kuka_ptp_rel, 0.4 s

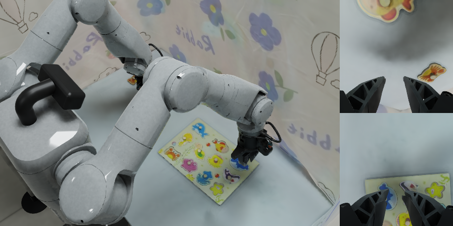R joints 31 -101 -105 -78 -83 5 -46, 487 -246 110, 0 -18 -98, -100 0 0, 26. L joints -34 -84 88 -98 -26 7 -17, 483 284 56, 34 26 -90, -60 80 0, 27. Camera -77 -540 1112, 39 48 -79, 77 -63 0

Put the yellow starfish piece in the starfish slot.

R: PTP_REL {A1 -0.80, A2 -0.74, A3 3.77, A4 2.44, A5 5.23, A6 -4.30, A7 -2.16}
R: GRIP(26.4)
L: PTP_REL {A1 0.37, A2 3.30, A3 1.43, A4 1.75, A5 -3.62, A6 -0.60, A7 -2.06}
L: GRIP(26.8)
